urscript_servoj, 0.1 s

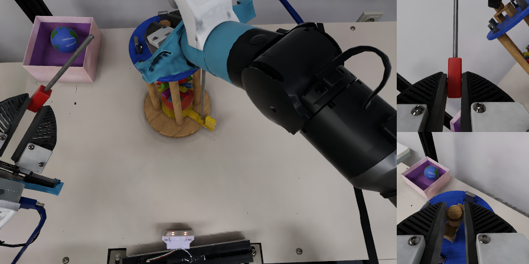R joints 35 89 -83 -4 31 4, 400 1 292, 69 48 -54, 57 -82 0, 20. L joints -1 50 -10 34 -45 18, 289 190 264, 91 -40 10, -22 -67 -70, 15. Camera 118 -34 622, 33 -2 -94, -4 -100 1
servoj([0.6193, 1.5564, -1.4472, -0.0611, 0.5450, 0.0638]) # right
rq_move(202) # right
servoj([-0.0257, 0.8699, -0.1801, 0.5866, -0.7927, 0.3200]) # left
rq_move(213) # left

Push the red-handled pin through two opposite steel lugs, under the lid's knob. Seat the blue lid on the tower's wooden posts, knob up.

servoj([0.6193, 1.5563, -1.4468, -0.0614, 0.5442, 0.0643]) # right
rq_move(114) # right
rq_move(255) # left
